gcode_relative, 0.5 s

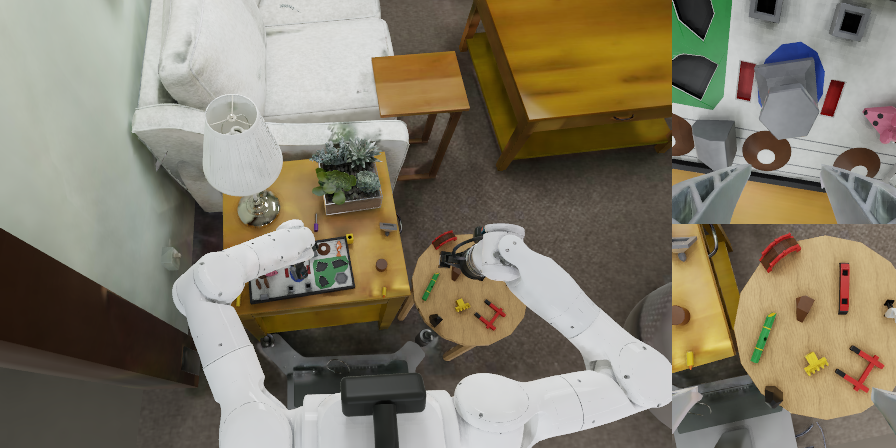R 350 -297 316, 20 -5 -98, -24 -97 0, 108. L 503 164 91, 22 8 -97, -29 96 1, 42. Camera 17 59 1433, 40 -2 -92, -7 -100 -1

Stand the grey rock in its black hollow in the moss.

T2 G91 G1 X14.0 Y-45.5 Z-17.8 A0.3 B-3.0 C4.2 S49.7
